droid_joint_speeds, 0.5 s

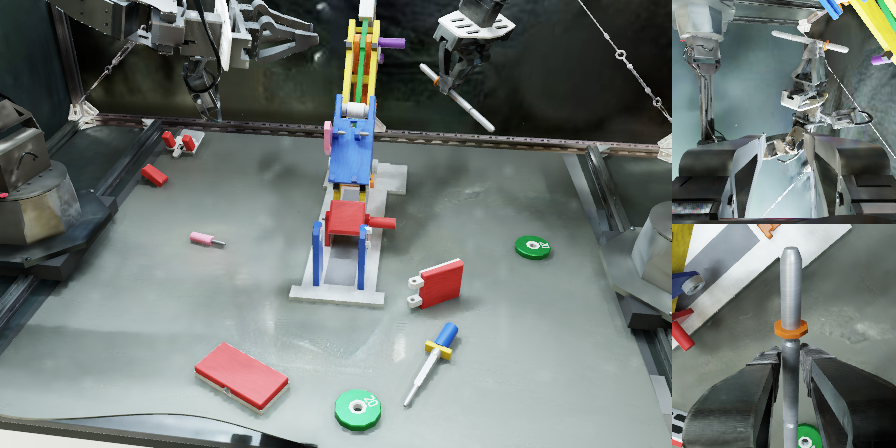R joints -34 -9 19 6 58 3, 197 -138 210, 11 37 -92, 79 -60 -14, 9. L joints -10 -23 42 96 32 81, 49 52 327, 37 -90 -22, 93 36 7, 28. Camera -745 -87 587, 82 11 -56, 13 -99 0

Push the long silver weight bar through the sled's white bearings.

[0.38, 0.22, -0.56, 0.12, 0.08, -0.69, 1.00, 1.02, -0.23, 0.01, 0.11, -1.43, 0.18, 0.58]
